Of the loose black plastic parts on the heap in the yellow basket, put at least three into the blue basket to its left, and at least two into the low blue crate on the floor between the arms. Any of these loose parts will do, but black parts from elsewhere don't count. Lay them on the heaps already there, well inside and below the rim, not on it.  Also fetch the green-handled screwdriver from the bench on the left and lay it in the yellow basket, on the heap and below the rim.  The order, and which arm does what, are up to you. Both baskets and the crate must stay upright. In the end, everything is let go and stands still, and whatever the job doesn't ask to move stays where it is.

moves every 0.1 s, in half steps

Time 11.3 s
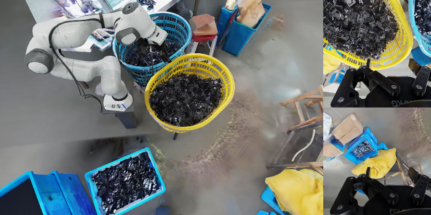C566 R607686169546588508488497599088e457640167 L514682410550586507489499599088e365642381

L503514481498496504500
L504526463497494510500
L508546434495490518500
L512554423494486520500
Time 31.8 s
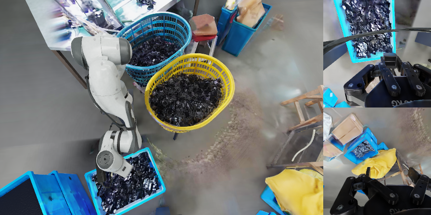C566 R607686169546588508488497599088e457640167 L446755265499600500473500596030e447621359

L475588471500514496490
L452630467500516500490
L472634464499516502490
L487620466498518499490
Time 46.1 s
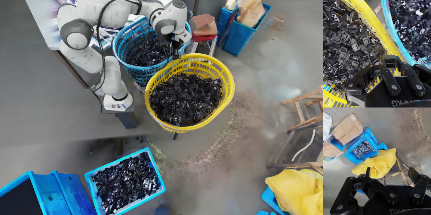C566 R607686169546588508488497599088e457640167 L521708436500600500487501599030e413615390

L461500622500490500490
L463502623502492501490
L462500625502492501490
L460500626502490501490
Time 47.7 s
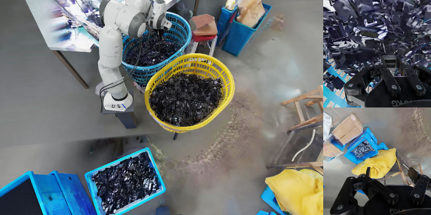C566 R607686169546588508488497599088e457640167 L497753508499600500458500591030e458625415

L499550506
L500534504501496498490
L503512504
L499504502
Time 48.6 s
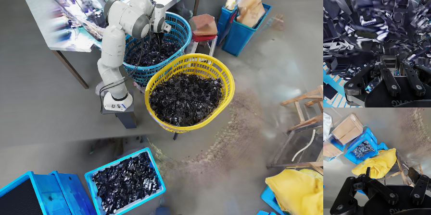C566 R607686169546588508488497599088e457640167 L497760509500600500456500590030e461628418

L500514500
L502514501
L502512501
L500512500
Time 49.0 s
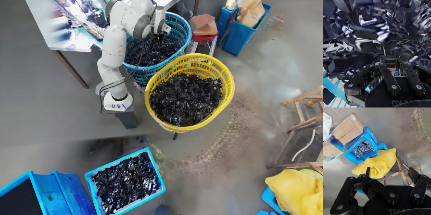C566 R607686169546588508488497599088e457640167 L497763509500600500456500590030e463629418

L500512500
L500516500
L500516500
L500500500
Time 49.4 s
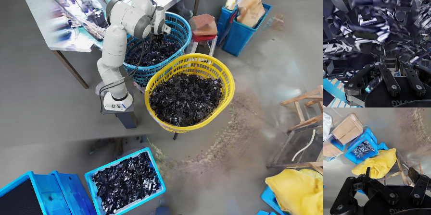C566 R607686169546588508488497599088e457640167 L497763509501600500456500590030e463629419

hold
L498498499
L498500499
hold
L498500499500500500519
L498498499500500500519
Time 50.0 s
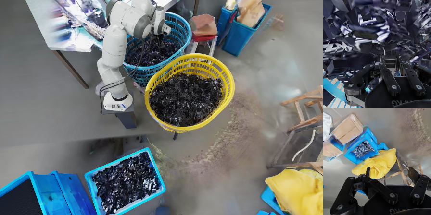C566 R607686169546588508488497599088e457640167 L497763509501600500456500590033e462629418

L499476497500500500519
L500452496500498500513
L498416492
L497400489499496502500
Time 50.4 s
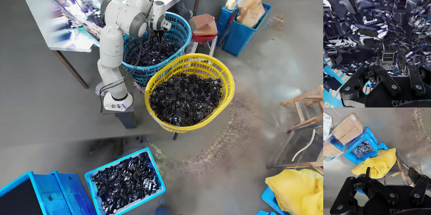C566 R607686169546588508488497599088e457640167 L498752509501600501455500589049e456625415

L496382482
L499370477499496502500
L500368457
L499376443499496502500
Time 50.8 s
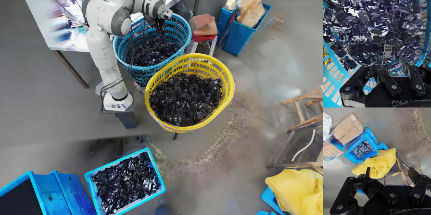C566 R607686169546588508488497599088e457640167 L498725503501600500452501588049e440617406

L503402415499494502500
L504420400499494502500
L504448379501494503500
L504462370502494501500
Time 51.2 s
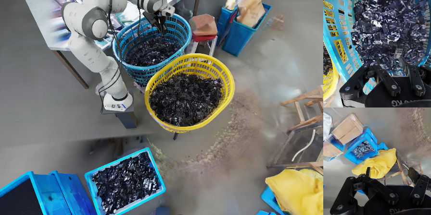C566 R607686169546588508488497599088e457640167 L500709481501600500449501586049e420615396

L506484362502494501500
L506494362
L507502365499496502500
L507502365500494500500
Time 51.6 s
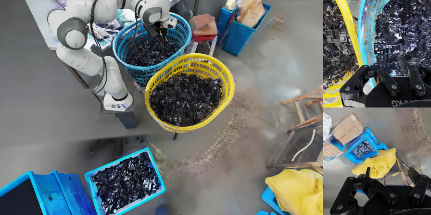C566 R607686169546588508488497599088e457640167 L502708453500600500446500584049e404617387

L506500367
L506502367500496500500
L508502368500494500500
L508500366
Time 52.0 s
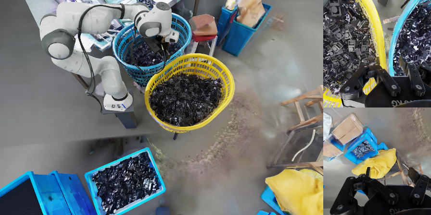C566 R607686169546588508488497599088e457640167 L504708425501600500444500583049e393621381

L508500363500496500500
L506500362500494500500
L507502365
L508500363500496500500
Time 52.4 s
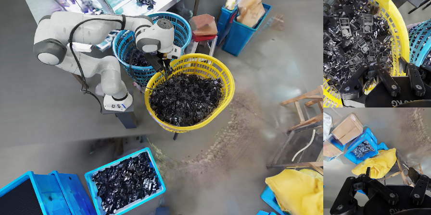C566 R607686169546588508488497599088e457640167 L506708397501600500441500581049e388624380

L507502365499494502500
L508506366499492502500
L510520376501494503500
L511530388500496500500
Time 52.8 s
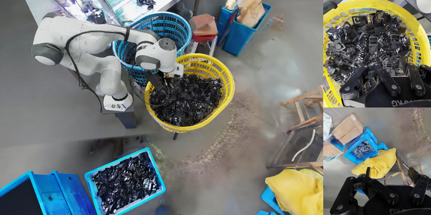C566 R607686169546588508488497599088e457640167 L508710370500600500438500579049e389623380

L508548422
L505556448500496500500
L501556480
L503546490
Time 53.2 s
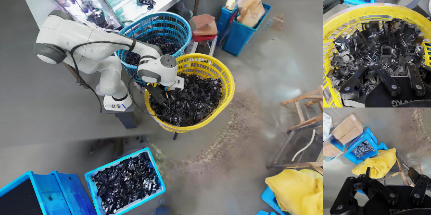C566 R607686169546588508488497599088e457640167 L509721360500600500437500577049e395620380

L500522500
L498506499
hold
hold
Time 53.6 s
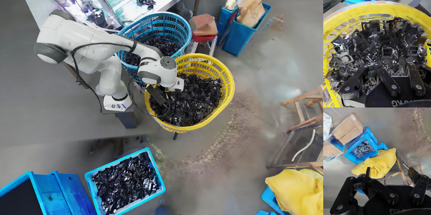C566 R607686169546588508488497599088e457640167 L509723360500600500437500577049e396620380

hold
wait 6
L500512500
L500522500
L502536501
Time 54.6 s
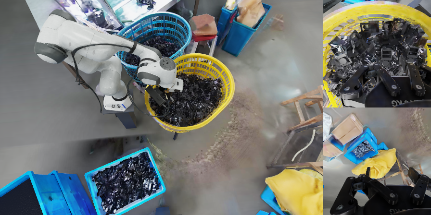C566 R607686169546588508488497599088e457640167 L508725360500600500436500577049e396620380

L504544500
L505542498500502500500
L504538497
L504524497
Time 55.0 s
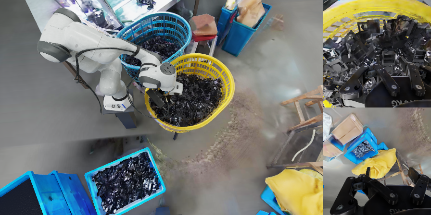C566 R607686169546588508488497599088e457640167 L509733360500600500437500578049e401618380

L503518499
L503508499498502499460
L503506499500502500460
L503504499500502500460
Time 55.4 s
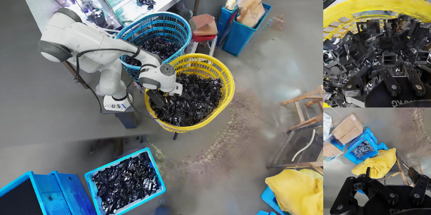C566 R607686169546588508488497599088e457640167 L509735360500600500438500578034e402618380

L503502499500500500463
L503502499500500500470
L503502499500500500470
L503502499500500500470
hold
L503478499
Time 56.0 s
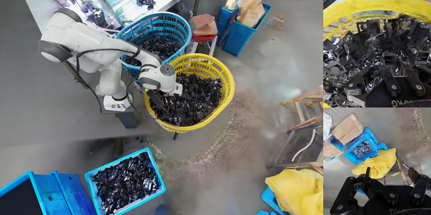C566 R607686169546588508488497599088e457640167 L509734360500600500437500578030e401618380

L503456499
L497420510
L493404521
L487402561
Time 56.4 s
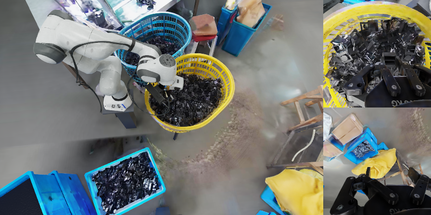C566 R607686169546588508488497599088e457640167 L508719363500600500437501578030e393621380

L482412593
L477444624500496500490
L474468629500492500490
L474494633502494501490
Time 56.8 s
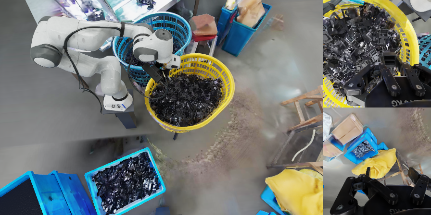C566 R607686169546588508488497599088e457640167 L504708387500600500434501575030e384626379

L473500635502496501490
L473500635500496500490
L473498635500494500490
L473498635
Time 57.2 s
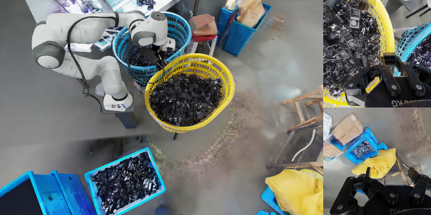C566 R607686169546588508488497599088e457640167 L498708415500600500431501573030e385626377

L477498635502496501490
L478500638500494500490
L476500637
L474500636502496501490
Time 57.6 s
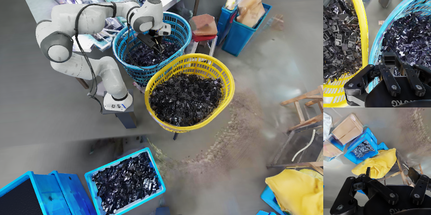C566 R607686169546588508488497599088e457640167 L493708443501600500429501570030e393622379

L474500636501494503490
L477512635499494502490
L478524634500494500490
L477548626502494501490
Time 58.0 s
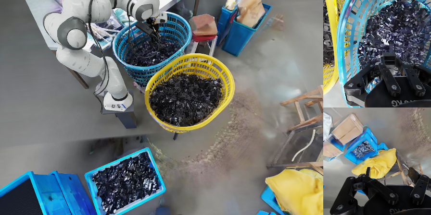C566 R607686169546588508488497599088e457640167 L487712470500600500425500566030e406617387

L478564617502494501490
L484592598500494500490
L489608583500494500490
L493624555500494500490
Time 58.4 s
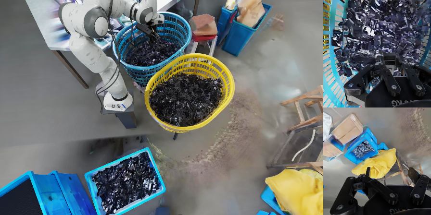C566 R607686169546588508488497599088e457640167 L483732489500600500422500562030e424615398

L499628540
L498616524501496498490
L499600520
L501568512501498498490
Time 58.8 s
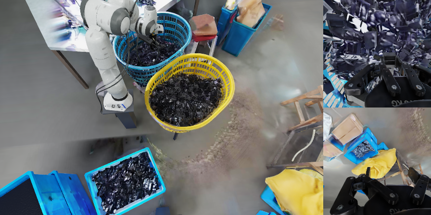C566 R607686169546588508488497599088e457640167 L483754494500600500420500560030e442618408

L501554510
L501530507
L499518506
L500504504
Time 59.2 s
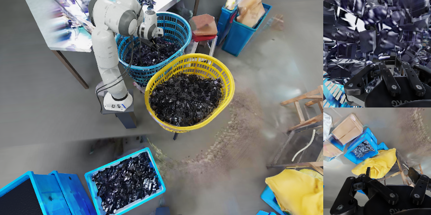C566 R607686169546588508488497599088e457640167 L483761494500600500420500560030e448620410

L500502504
L500502504
L500502504
hold
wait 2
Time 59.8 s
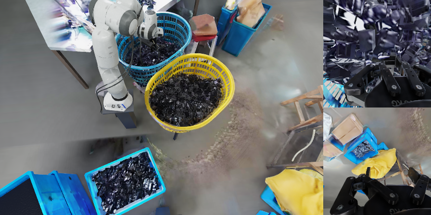C566 R607686169546588508488497599088e457640167 L483761495500600500420500560030e449620411

hold
hold
L500500500500498500519
L500498500500498500519
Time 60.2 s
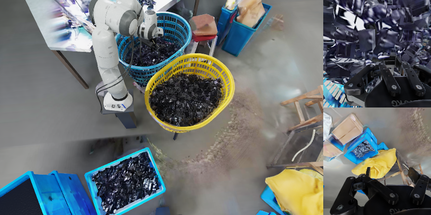C566 R607686169546588508488497599088e457640167 L483761495500600500420500559033e448620410

L501476498499500502519
L500452496499502502513
L498416492500504500505
L494400490
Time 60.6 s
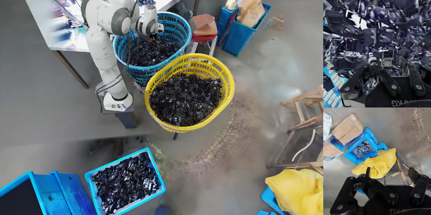C566 R607686169546588508488497599088e457640167 L483749495501600501421500561049e439617406

L495382479499504502500
L500372470499506502500
L505372453499506502500
L502384437499506502500
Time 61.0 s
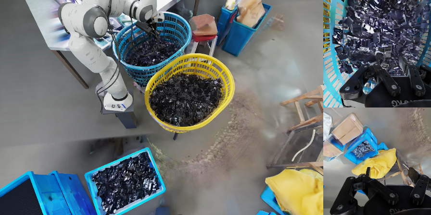C566 R607686169546588508488497599088e457640167 L484723488501600500424501565049e418615396

L504410409499508502500
L506424392499508502500
L506452374500508500500
L507468370502508501500
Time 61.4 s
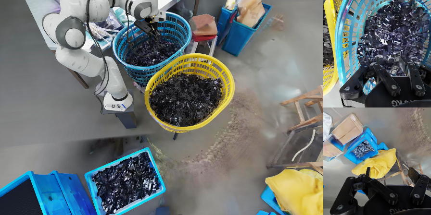C566 R607686169546588508488497599088e457640167 L487709465501600500428501570049e400618385

L508490366502506501500
L509498369502504501500
L510502367500504500500
L509502364500506500500
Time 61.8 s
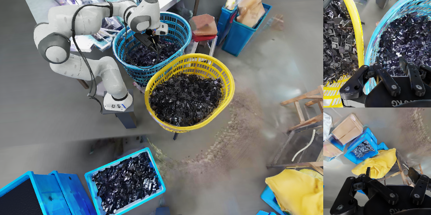C566 R607686169546588508488497599088e457640167 L489708438500600500431500573049e387625377

L509500364500506500500
L509500369500506500500
L512502368
L512502363500504500500
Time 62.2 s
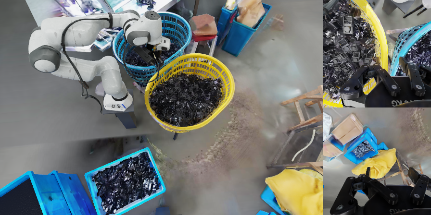C566 R607686169546588508488497599088e457640167 L492708410501600500435500576049e377632375

L510504363500508500500
L509506364500508500500
L509522378500506500500
L510538389500504500500
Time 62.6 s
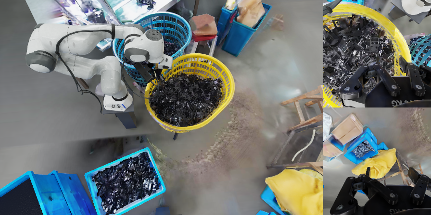C566 R607686169546588508488497599088e457640167 L494711383501600500439500580049e374634378

L509556428500504500500
L507564454
L502556483
L499546493500502500500
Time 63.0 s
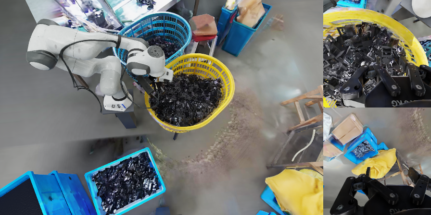C566 R607686169546588508488497599088e457640167 L496722374500600500441500581049e377631380

L500522500
L500508500
hold
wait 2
L498510499
